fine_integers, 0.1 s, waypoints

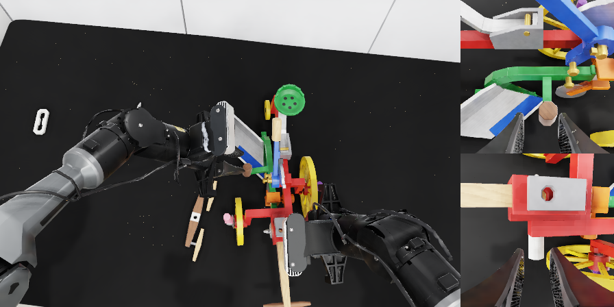R 252 -122 101, 22 30 -93, 95 14 27, 19. L 361 4 97, 12 -70 -70, -99 -15 -2, 26. Camera 103 -8 800, 36 3 -93, 9 -100 0
25165,-12171,10079,-19531,-23517,-5928,1897,36103,441,9742,19036,-16515,8193,2572

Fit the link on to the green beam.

24884,-12623,10557,-19460,-23589,-5696,1842,35565,989,9934,19077,-16384,7811,2478
